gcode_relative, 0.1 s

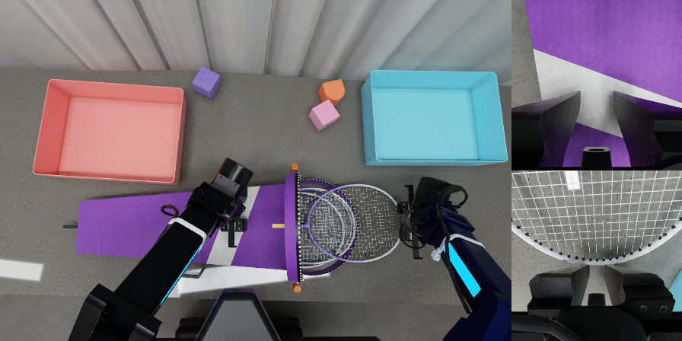R 327 -418 54, 1 -28 -96, 100 2 1, 18. L 351 6 91, 0 -25 -97, -100 0 1, 31. Camera 307 -1 897, 17 -3 -98, 1 -100 3

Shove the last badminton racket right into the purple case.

T1 G91 G1 X-0.9 Y15.9 Z0.9 A0.0 B0.0 C0.0 S18.4
T2 G91 G1 X0.0 Y0.0 Z0.0 A0.0 B0.0 C0.0 S32.0
